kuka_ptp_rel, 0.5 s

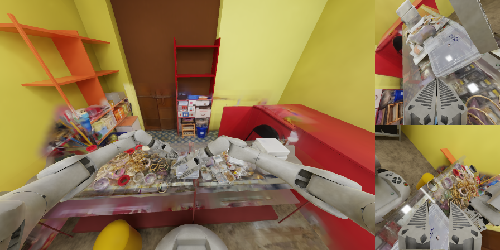R joints -15 -42 -57 -99 -11 13 55, 440 86 74, 0 71 -70, 65 53 54, 68. L joints 7 41 54 -60 8 -30 -57, 588 101 27, 16 -62 -77, -82 35 -46, 0. Base. Camera 50 26 671, 84 0 -54, -1 -100 0

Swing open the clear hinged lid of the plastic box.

R: PTP_REL {A1 0.01, A2 -0.10, A3 -1.17, A4 2.81, A5 -2.12, A6 6.10, A7 -1.35}
R: GRIP(68.3)
L: PTP_REL {A1 -1.17, A2 -1.25, A3 0.32, A4 2.25, A5 -0.11, A6 -1.11, A7 -0.89}
